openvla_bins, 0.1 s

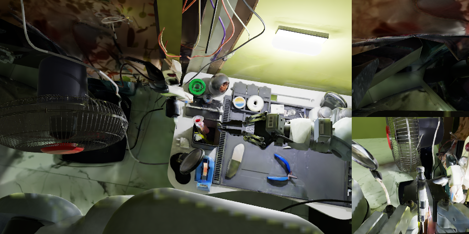R 116 24 787, -96 -9 27, 15 -96 23, 12. L -451 -212 890, 39 -22 89, 74 65 -16, 101. Camera 974, 0 -24 -97

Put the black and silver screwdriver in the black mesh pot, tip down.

126 127 128 129 129 128 0 128 128 128 128 128 128 255
